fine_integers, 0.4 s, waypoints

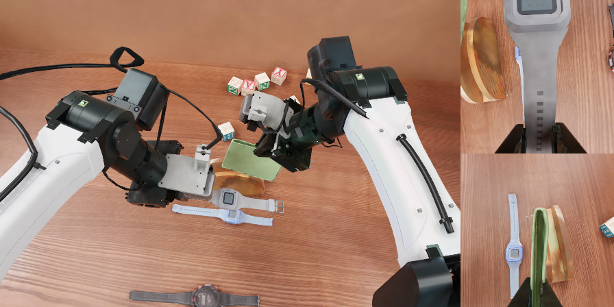R 388 -48 225, 7 59 -80, 99 -12 1, 5. L 307 78 200, 7 -42 -90, -99 10 -12, 16. Camera 40 -17 805, 50 3 -87, 10 -99 2
38821,-4754,22527,-19723,-17595,-6600,501,30695,7807,19951,18907,-21400,5433,1632

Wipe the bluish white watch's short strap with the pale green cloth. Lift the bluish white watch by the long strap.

40220,-1737,21160,-19142,-19532,-6207,0,30686,7786,19956,18907,-21399,5432,0
